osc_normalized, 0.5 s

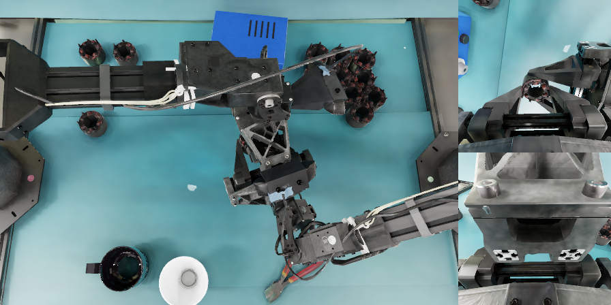R 60 -40 93, 92 32 -24, 34 -94 1, 44. L 61 -43 108, 1 -1 -100, -94 -34 0, 46. Camera -129 3 677, 28 0 -96, 0 -100 0

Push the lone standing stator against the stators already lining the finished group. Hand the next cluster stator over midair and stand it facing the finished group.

[0.007, 0.000, -0.006, -0.004, 0.000, -0.002, 0.36, 0.000, -0.002, 0.000, -0.006, 0.006, 0.002, -0.78]
